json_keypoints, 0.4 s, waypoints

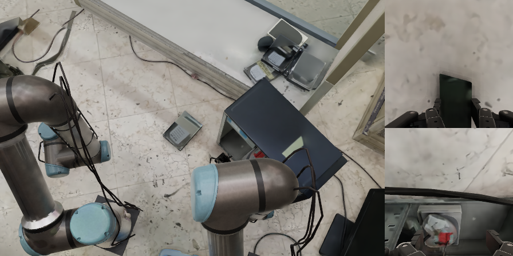R 366 -82 117, 50 -29 -82, 50 87 0, 87. L 223 571 17, 0 0 -100, 79 61 0, 45. Camera 69 1 1436, 28 10 -96, 34 -94 0
{"right": {"points": [306.4, -47.8, 215.5, 339.1, -128.4, 117.0, 392.6, -35.9, 117.1]}, "left": {"points": [222.8, 571.0, 137.2, 248.7, 591.2, 17.3, 197.4, 551.6, 17.1]}}

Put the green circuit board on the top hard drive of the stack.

{"right": {"points": [306.9, -47.5, 215.3, 339.3, -128.4, 116.9, 393.1, -35.4, 116.8]}, "left": {"points": [223.4, 571.3, 171.0, 233.5, 579.3, 51.0, 213.6, 564.0, 51.0]}}
